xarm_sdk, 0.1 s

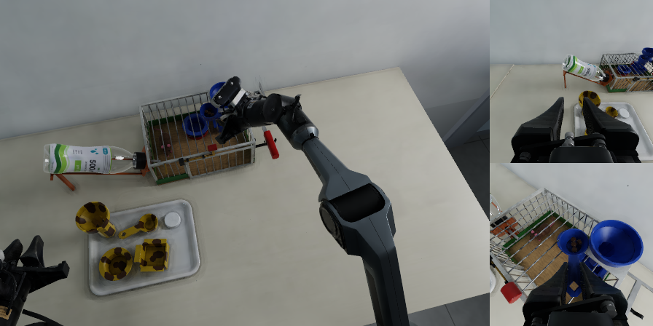R 585 -97 134, 51 49 -70, 69 -72 0, 18. L 303 297 259, 89 -1 -46, -2 -100 -2, 30. Camera 68 -40 864, 46 -10 -88, -21 -98 0
right.set_servo_cartesian([585.3, -96.6, 133.9, 179.8, -45.2, 43.8])
right.set_gripper_position(152)
left.set_servo_cartesian([302.6, 297.5, 259.3, -178.1, -62.4, -2.6])
left.set_gripper_position(256)

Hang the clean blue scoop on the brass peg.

right.set_servo_cartesian([581.5, -93.9, 144.9, 180.2, -44.9, 43.8])
right.set_gripper_position(16)
left.set_gripper_position(259)
